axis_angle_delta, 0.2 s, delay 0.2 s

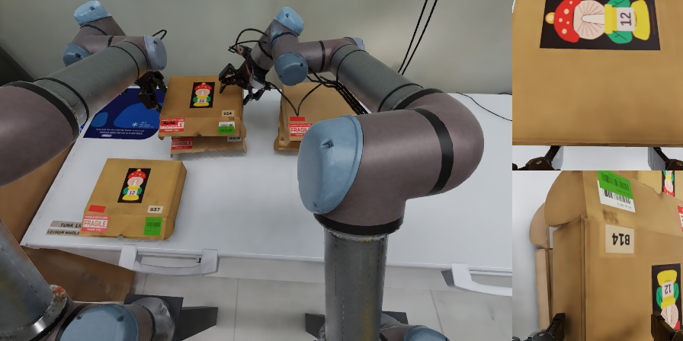R 699 135 171, -4 58 -81, -5 81 59, 88. L 681 377 154, 1 -25 -97, -100 -7 1, 88. Camera 75 2 750, 50 5 -87, 6 -100 -2

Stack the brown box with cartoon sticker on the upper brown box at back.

right position: -10.1 6.6 1.9; rotation: 0.30 -0.28 -0.91 0.9
left position: -9.4 6.2 1.8; rotation: 0.03 -0.47 -0.88 1.0
